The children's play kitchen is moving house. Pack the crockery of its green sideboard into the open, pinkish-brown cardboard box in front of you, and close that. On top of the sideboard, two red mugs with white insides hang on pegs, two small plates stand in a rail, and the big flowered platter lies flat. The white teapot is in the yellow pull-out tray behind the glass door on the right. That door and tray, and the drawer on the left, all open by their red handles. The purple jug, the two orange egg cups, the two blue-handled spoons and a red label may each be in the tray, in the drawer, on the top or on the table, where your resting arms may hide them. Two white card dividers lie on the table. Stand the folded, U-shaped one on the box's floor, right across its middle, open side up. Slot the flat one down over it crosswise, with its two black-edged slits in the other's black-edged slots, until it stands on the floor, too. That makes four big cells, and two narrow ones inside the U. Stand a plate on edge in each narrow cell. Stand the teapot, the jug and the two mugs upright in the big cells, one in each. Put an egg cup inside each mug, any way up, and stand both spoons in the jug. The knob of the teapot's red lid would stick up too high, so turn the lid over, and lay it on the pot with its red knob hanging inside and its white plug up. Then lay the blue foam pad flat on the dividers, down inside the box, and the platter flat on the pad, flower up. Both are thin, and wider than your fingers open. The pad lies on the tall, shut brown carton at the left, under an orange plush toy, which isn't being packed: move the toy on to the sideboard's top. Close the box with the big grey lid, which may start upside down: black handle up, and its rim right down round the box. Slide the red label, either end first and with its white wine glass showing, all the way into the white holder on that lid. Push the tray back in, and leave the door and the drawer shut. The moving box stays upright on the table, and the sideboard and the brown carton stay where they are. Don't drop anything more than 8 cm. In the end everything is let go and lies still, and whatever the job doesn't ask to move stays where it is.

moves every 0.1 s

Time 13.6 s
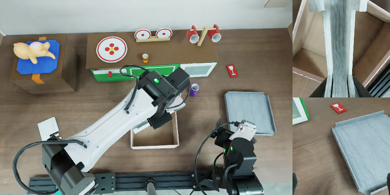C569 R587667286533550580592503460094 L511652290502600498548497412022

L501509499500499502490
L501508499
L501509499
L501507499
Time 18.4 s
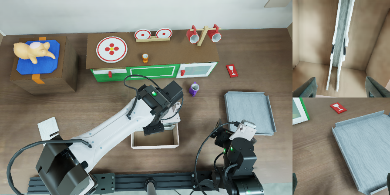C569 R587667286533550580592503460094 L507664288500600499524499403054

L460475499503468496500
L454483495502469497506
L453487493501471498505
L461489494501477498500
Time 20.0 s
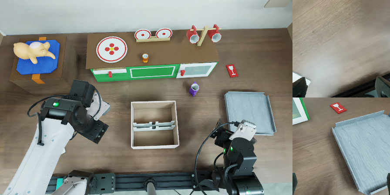C569 R587667286533550580592503460094 L454662281500600499588500452076

L461503488501485498500
L474501491502490498500
L474502492502491498500
L469504491502489498500
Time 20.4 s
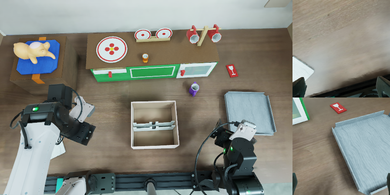C569 R587667286533550580592503460094 L442663277501600497594499465077

L462506490502486498500
L462507492503485499508
L462507493502485499508
L466508493501486499500
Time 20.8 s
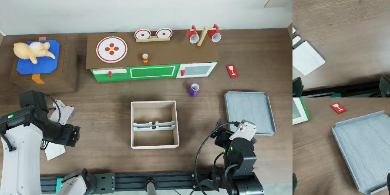C569 R587667286533550580592503460094 L428666275501600498599499484085

L465510493501485498505
L463511492502483499505
L470509493502485499500
L472510493501483499500
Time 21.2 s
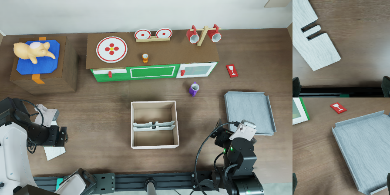C569 R587667286533550580592503460094 L417670273502600498600498501089

L470511493501481500500
L477508495501484500500
L480507496501482500500
L478507497502479501500
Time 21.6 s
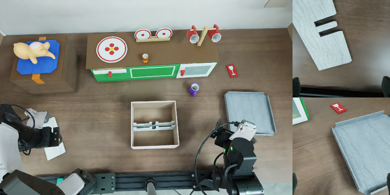C569 R587667286533550580592503460094 L410674271503600497599497516089

L481505498502481501500
L485505498502479501500
L486506499502477502500
L489504499501479502500
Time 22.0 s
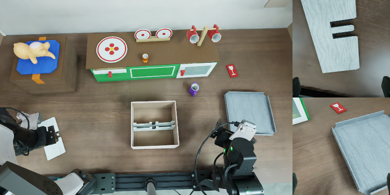C569 R587667286533550580592503460094 L405677270503600497595498533089

L494506498501485501500
L496507498501490501500
L497509497501493501500
L499509496500494500500
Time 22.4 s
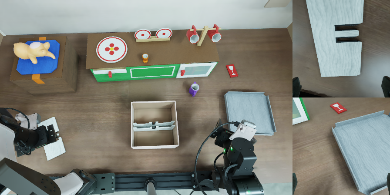C569 R587667286533550580592503460094 L404680271503600498592498538089

L498508496501494500500
L498508497501495500500
L498507496501495500500
L499505496500495500500
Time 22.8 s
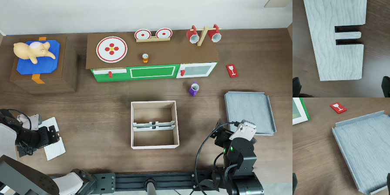C569 R587667286533550580592503460094 L404683271503600498592498539089

L499502497501495500500
L498500497501495501500
L498500498501495501500
L498500498501495501500
L498500498501495501500
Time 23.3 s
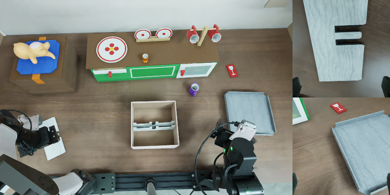C569 R587667286533550580592503460094 L404683270503600498592498540089

L498499497501496501500
L498498498
L499498500
L499497501
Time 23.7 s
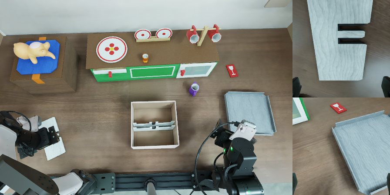C569 R587667286533550580592503460094 L404684270503600497590498543089

L499497501
L500498501
hold
hold
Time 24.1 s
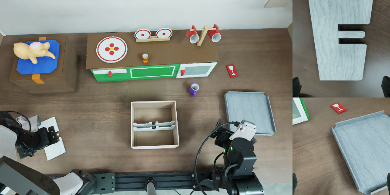C569 R587667286533550580592503460094 L404683270502600498590499543089

hold
hold
L500511501
L501520501501501499500
L503519499
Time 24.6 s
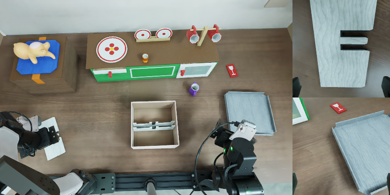C569 R587667286533550580592503460094 L403686271500600500590500543089

L505521498499501496500
L504521499499501496500
L505522498499501496500
L505517498499501496500
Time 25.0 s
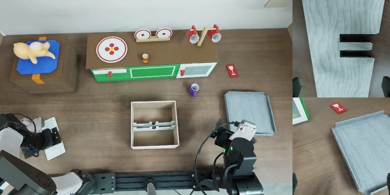C569 R587667286533550580592503460094 L403691270500600501590500543089

L505515498499501496500
L504514499499501496500
L504515498499501496500
L504515498499501496500
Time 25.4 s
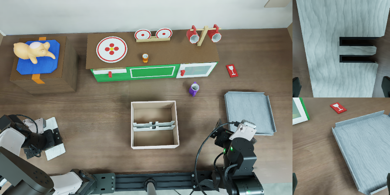C569 R587667286533550580592503460094 L403694270500600501590500543089

L505514498499501496500
L505513499499501496500
L505510499499501496500
L505508499499501496500
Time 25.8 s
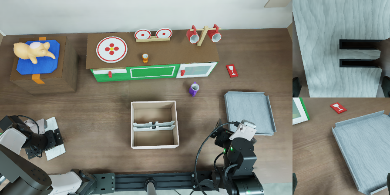C569 R587667286533550580592503460094 L403696270500600500590500544089

L504507499499502497500
L504507499499502497500
L504506499499501497500
L505506499499501496500
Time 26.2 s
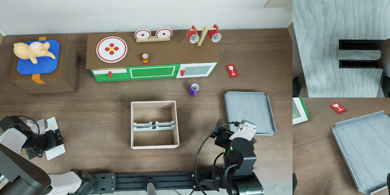C569 R587667286533550580592503460094 L403697270500600500590499544089

L504505499499501497500
L504504499499501497500
L504504499
L504504499
L503504499
L504504499
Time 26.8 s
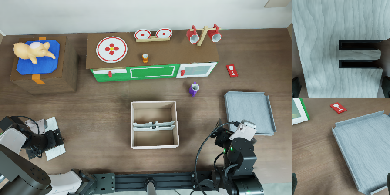C569 R587667286533550580592503460094 L403697270501600501590499543089

L504504499
L504504499
L504504499
L504504499
L504504499499501498494
L504504499499501498494
L503504499498501498488
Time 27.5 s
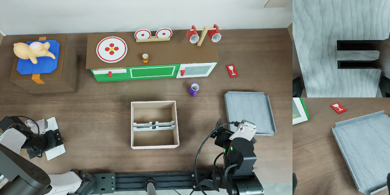C569 R587667286533550580592503460094 L403697270502600501590498543082

L503504498498500498488
L503504498498500498488
L503504498498500499488
L503504499498500499494
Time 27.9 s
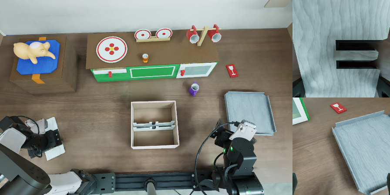C569 R587667286533550580592503460094 L403697270502600501590498543077

L503504498498500499494
L502504497498500499494
L502504497498500499504
L502504498
L503504498
L502504498
L502504497
L502504497
L502504498
L502504498
L502504498
L502504498
L502504497
L502504497
R495490501494496500490 L501494499502500503500
R490480502488492501490 L500484500505500507500
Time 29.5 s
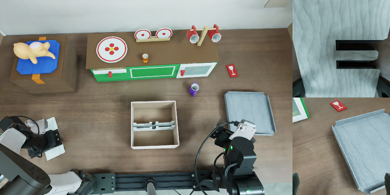C569 R586666286532554578592501461087 L404697270501600501590498543077

R479464506484488501485 L500474503507503508500
R470453510485486502490 L496466509508507508500
R466454512488487502486 L497471512509511507500
R468458512491491503491 L497478514510514506500
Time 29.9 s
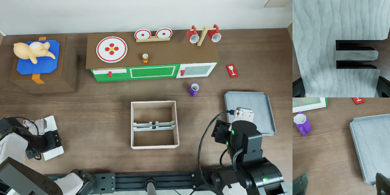C569 R577654288520570569597495477068 L404691271496600507593501538077

R472463510493494502500 L499482515511516506500
R473464510494496502491 L502485515511517506500
R472464511494496502491 L504486514511518506500
R472465512494497503500 L505487513511518506500
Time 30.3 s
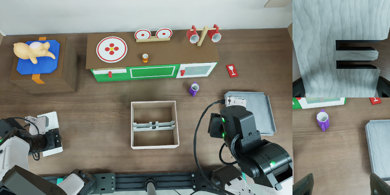C569 R567644291513578561599493487057 L405688274494598517597502524077

R470466512494496503491 L506487514511518506500
R468467512494496503491 L508486515512519506500
R467468511493495503500 L509486516511519506500
R465470511492494504490 L510486516512519506500
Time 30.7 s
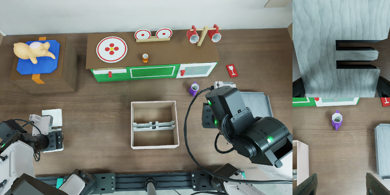C569 R558636294511584553599491494049 L407686276494597525599504510077

R463471511490492504490 L511486517512519506500
R464472510491492505495 L511486515511518505500
R462477511489490505491 L514484517513521506500
R461481510486488505491 L517483519514523507500
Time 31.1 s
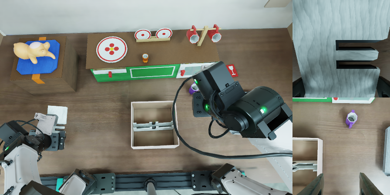C569 R547627299505591541600493503033 L411684280496593536599508491077

R466491510484487505495 L521482521516525507500
R471500509483485505500 L522481522516526507500
R483509507488488504500 L524481521516526507500
R492514508494492503500 L526480521517526508500
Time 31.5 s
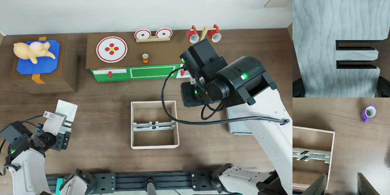C569 R539628302499597526599497515030 L417681285501587549594516470077

R496510504498495502500 L528480521517526508500
R499508500498497501500 L529480521517526507500
R499505499 L530480520517525506500
R500503499 L531480519517525506500
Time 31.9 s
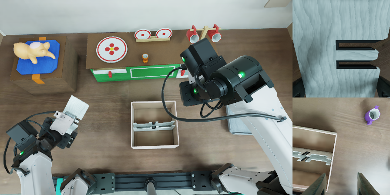C569 R538630303497597525598498518030 L425677291509580560583528451077

R500503499 L533479519517525506500
R500503499 L534479519518525506500
L534479518518524506500
L535480517518524506500
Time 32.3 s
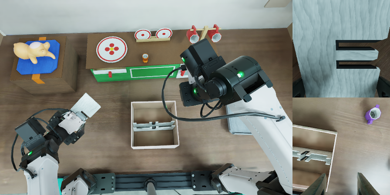C569 R539630303497597525598498518030 L434673296519570568567542438077

L536479516517524506500
L537480514517524505500
L537480514517523505500
L538481513517523504500
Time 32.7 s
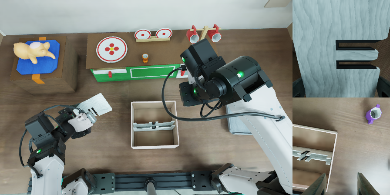C569 R538631303497597524598498519030 L445669302532561573548556432077

L538481512517523504500
L538482512517522504500
L539483511516522503500
L539485509515522503500
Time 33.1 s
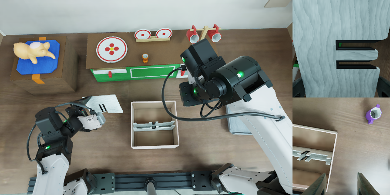C569 R538631303497597524598498519030 L456664307545549574529571436077

L539485509515522503500
L539486508516522503500
L538486508516521502500
L538486507516521502500
